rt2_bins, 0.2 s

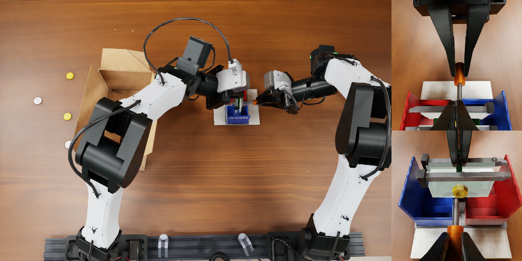R 383 -160 57, -1 82 -57, 100 -1 -3, 13. L 387 -94 93, 0 -82 -57, -100 1 0, 4. Camera 32 32 908, 30 -1 -95, -2 -100 0

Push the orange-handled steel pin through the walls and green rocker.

0 127 128 128 128 128 128 255 128 128 128 128 128 128 255
